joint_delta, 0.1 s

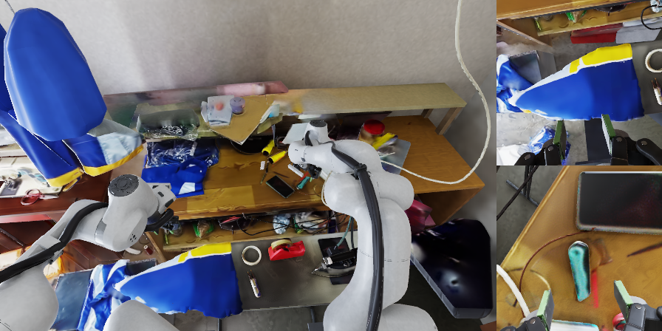R joints -6 44 5 -87 -4 130 -134, 712 -281 65, 0 1 -100, 68 73 1, 76. L joints -35 -55 43 -161 41 120 -21, 348 321 257, 17 0 -99, 1 -100 1, 48. Camera -101 41 1079, 67 -3 -75, -6 -100 -1

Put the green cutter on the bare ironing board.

R503518497503494514505474 L500500500500500500500501
